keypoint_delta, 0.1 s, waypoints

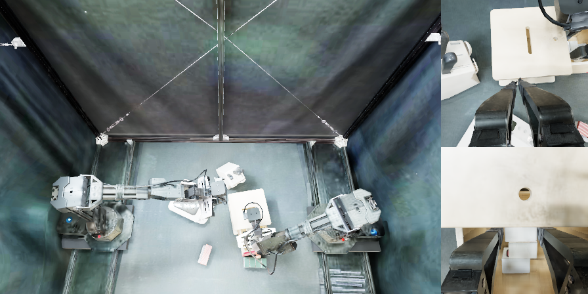R 133 1198 202, -6 94 34, 98 0 19, 37. L 10 1071 309, 69 72 9, 15 -1 -99, 0. Camera 1252, 0 89 45, 100 0 0

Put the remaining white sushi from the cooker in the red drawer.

R500506505514500501492500496 L500497500501498500501498500
